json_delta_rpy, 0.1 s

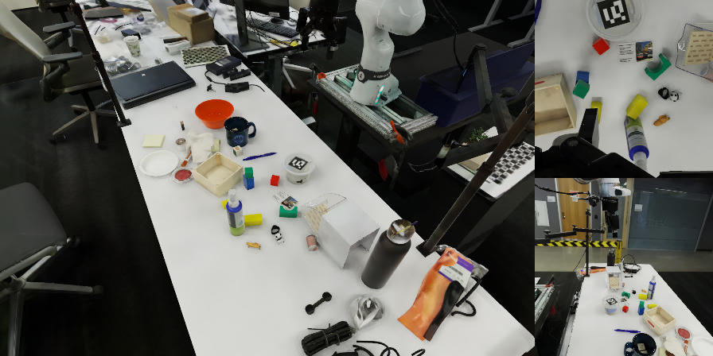R 412 161 477, 12 9 -99, -21 98 6, 88. Camera 907 817 848, -32 -61 -73, -88 47 0

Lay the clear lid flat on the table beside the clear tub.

{"arm": {"position": {"x": -0.4, "y": -2.4, "z": -7.4}, "rotation": {"roll": 1.5, "pitch": -0.1, "yaw": -0.4}, "grip": 0.54}}
